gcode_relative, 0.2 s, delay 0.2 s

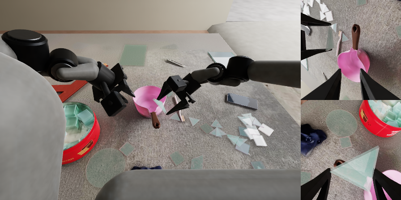R 405 9 222, -24 71 -66, 80 53 28, 58. L 382 122 287, 18 -53 -83, -30 77 -56, 26. Base. Camera 62 59 603, 70 -1 -72, -1 -100 0

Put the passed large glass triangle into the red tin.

T1 G91 G1 X-0.8 Y2.2 Z-1.8 A0.3 B0.3 C-0.4 S53.1
T2 G91 G1 X0.7 Y-14.4 Z1.6 A-0.5 B-0.6 C-1.0 S27.2
